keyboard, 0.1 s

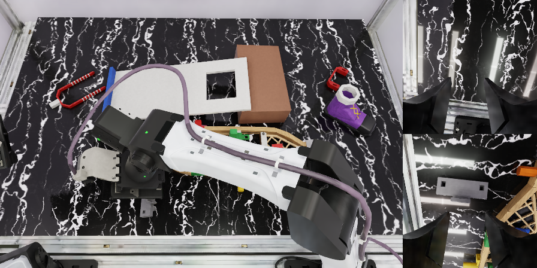R -108 639 194, -35 94 -6, -12 2 99, 48. L -402 568 228, -9 85 52, 99 1 15, 43. Camera 724, 1 89 45, 100 -1 0

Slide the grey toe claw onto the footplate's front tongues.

R> a2 s1 e1 l1
